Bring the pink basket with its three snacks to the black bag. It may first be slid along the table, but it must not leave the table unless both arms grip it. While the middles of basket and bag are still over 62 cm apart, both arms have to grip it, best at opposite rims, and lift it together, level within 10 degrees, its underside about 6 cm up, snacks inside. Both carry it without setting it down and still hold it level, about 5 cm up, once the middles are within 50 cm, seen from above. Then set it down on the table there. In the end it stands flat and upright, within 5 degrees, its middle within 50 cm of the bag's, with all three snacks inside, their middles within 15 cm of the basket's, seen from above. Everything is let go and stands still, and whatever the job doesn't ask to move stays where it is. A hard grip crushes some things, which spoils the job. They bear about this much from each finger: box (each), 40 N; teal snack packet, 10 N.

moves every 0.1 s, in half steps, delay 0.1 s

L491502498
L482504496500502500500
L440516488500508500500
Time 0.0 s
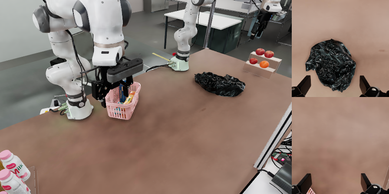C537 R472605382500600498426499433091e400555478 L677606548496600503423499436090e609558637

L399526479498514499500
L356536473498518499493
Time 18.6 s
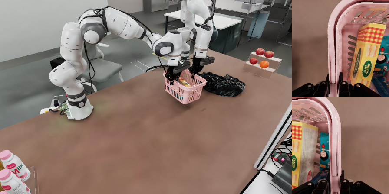C537 R548674520508600505416510447017e434567488 L588676543494600496415493447016e586552650

R504600501499506504490 L503578500
R501592498498506503490 L502570497
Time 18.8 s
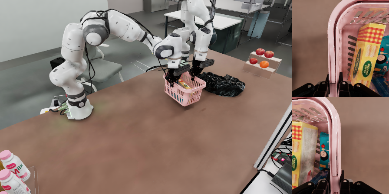C537 R548679520507600506416509447017e436569488 L588682544493600495416492447016e587553647

R501584498499506502490 L504560495
R498570499499506502490 L502544494500506497490
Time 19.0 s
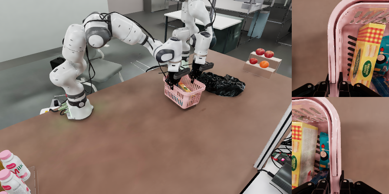C537 R548685520507600506416509447017e438571487 L588687544493600495416491447016e588553644

R498558499499506502490 L501532496
R498544499497506500490 L501518496
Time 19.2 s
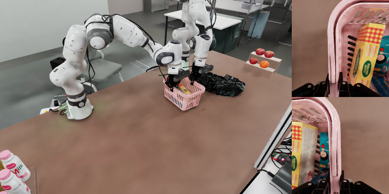C537 R548688520507600506416509447017e440573487 L588691544492600495416491447016e590554641

R498536503 L501512498
R499536504 L503512500
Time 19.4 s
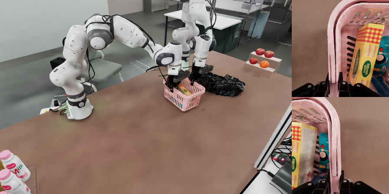C537 R548689520507600506415509447017e440573487 L588691543492600495416491447016e590554641

R499534504 L503512500
R499534504 L503514500
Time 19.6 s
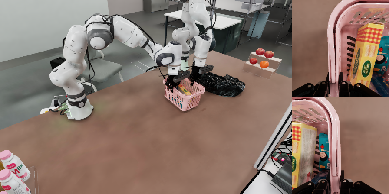C537 R548689520507600506415509447017e440573487 L588691543492600495416491447016e590554641

R499534504 L503514500
R499534504 L503514500
R499534504 L503514500
R500528503497504500533 L502510501501504496533
R499520502497504500533 L500508500501504496533
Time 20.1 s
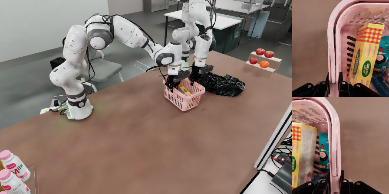C537 R548689520507600506415509448017e440573487 L588691543492600495416491447016e590554641

R499514502497504500533 L500506500501504496533
R498508503499502502521 L501502498501504496522
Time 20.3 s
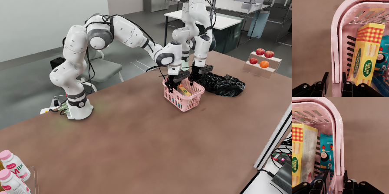C537 R549689519507600506415509448035e440573487 L588691544492600495415491447034e590554641

R492502504498502503508 L501494496500504497508
R486498504 L501488496
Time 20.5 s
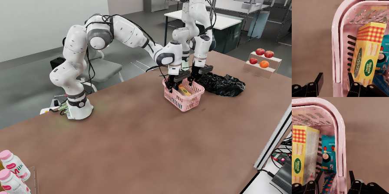C537 R550688519509599506415510448050e440573487 L588691544492600496415491447049e590554641

R482478504498502506500 L502462497
R476458504499502507500 L504436498
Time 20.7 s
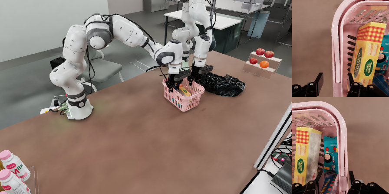C537 R551686519510599505415511448050e439572487 L588691544492600495415491448049e590554641

R472430503499502507500 L506398499
R468406505501502508500 L509368502
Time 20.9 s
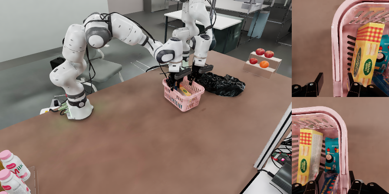C537 R551682518510599504415511449050e438571488 L589689544493600496415492448049e589553643

R465394506501500508500 L509350505
R465390503501498511500 L511346506
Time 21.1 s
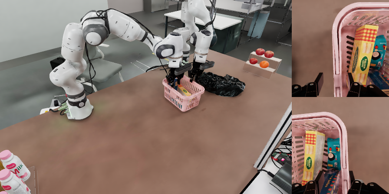C537 R551673518511599504414511450050e434568489 L589681543493600496415492448049e587553648

R466420504503496510500 L508376506
R472452503503496510500 L503408505
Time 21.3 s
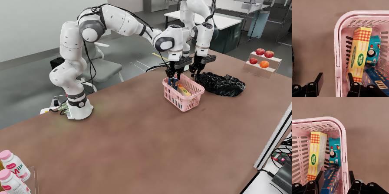C537 R550663518511599503414511450050e430565490 L590670544494600495415492449049e584552654

R477490507503496510500 L500448503
R479516507504498511500 L499474502
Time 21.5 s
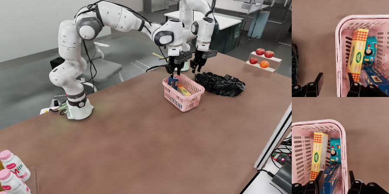C537 R549656517511599503414511450050e428563491 L590663544495600495414493449049e583552658

R483528509504498511500 L500488500
R483528509504498511500 L498490499
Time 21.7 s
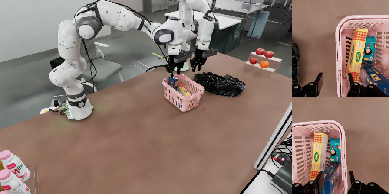C537 R548655517511599503414511450050e427563491 L590662544495600495414493449049e582552659

R483528509504498511500 L498490499
R483528509504498511500 L500488497
